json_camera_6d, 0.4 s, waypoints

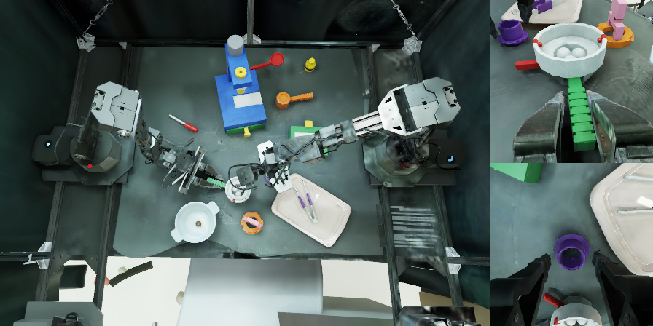R 87 35 981, -3 28 96, 37 90 -25, 48. L -81 66 985, 89 43 15, -38 89 -25, 16. Camera 983, 1 -27 -96
{"right": {"position": [0.087, 0.035, 0.981], "rotation": [0.929, -0.346, 0.135, 0.370, 0.896, -0.247], "gripper": 0.048}, "left": {"position": [-0.081, 0.066, 0.985], "rotation": [0.238, -0.170, -0.956, -0.385, 0.888, -0.253], "gripper": 0.016}}

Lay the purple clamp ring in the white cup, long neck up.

{"right": {"position": [0.088, 0.036, 0.985], "rotation": [0.930, -0.346, 0.123, 0.367, 0.897, -0.247], "gripper": 0.049}, "left": {"position": [-0.081, 0.066, 0.986], "rotation": [0.238, -0.170, -0.956, -0.385, 0.888, -0.253], "gripper": 0.000}}
